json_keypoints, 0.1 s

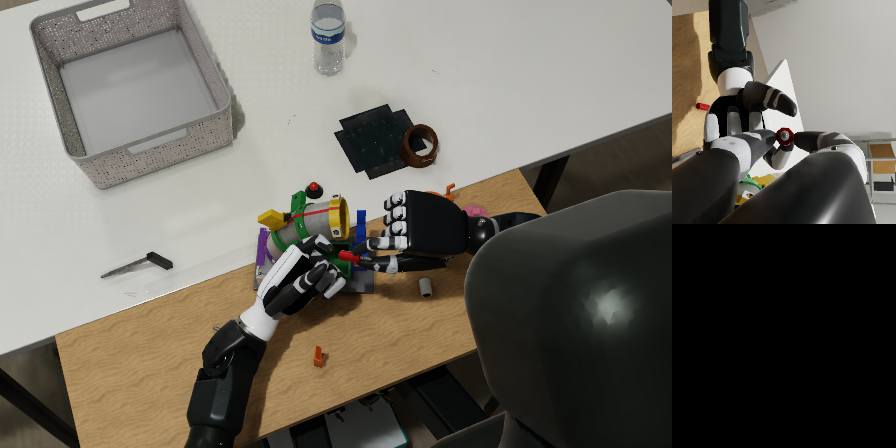R 373 1 242, 12 96 -25, 24 22 95, 12, tips -22 59 215, -15 88 209, -21 60 145, -42 70 137, -64 81 133. L 388 34 239, -19 -42 89, 73 -67 -16, 20, tips 24 97 184, 18 139 182, 26 99 132, 45 106 120, 66 117 112. Camera -4 184 1107, 44 -18 -88, -38 -93 0
{"right": {"points": [358.1, -114.5, 272.6, 369.0, -2.9, 227.1, 376.7, 4.1, 257.4], "thumb": [-21.6, 58.7, 215.1], "index": [-14.6, 88.5, 208.8], "middle": [-21.0, 59.8, 145.1], "ring": [-41.8, 69.9, 136.5], "little": [-63.9, 80.8, 133.4]}, "left": {"points": [411.0, 85.1, 132.2, 402.9, 20.8, 235.3, 373.5, 47.8, 241.8], "thumb": [24.2, 97.0, 183.8], "index": [17.6, 139.1, 181.7], "middle": [26.1, 98.6, 132.1], "ring": [45.3, 106.1, 119.6], "little": [66.2, 116.6, 111.9]}}

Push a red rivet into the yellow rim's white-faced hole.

{"right": {"points": [358.1, -114.6, 272.6, 370.4, -1.6, 232.8, 375.3, 2.8, 251.7], "thumb": [-21.6, 58.3, 215.2], "index": [-14.6, 88.7, 208.8]}, "left": {"points": [406.5, 77.5, 115.6, 407.8, 15.8, 221.4, 372.1, 48.8, 229.6], "thumb": [24.3, 97.8, 183.6], "index": [17.7, 138.7, 181.6]}}
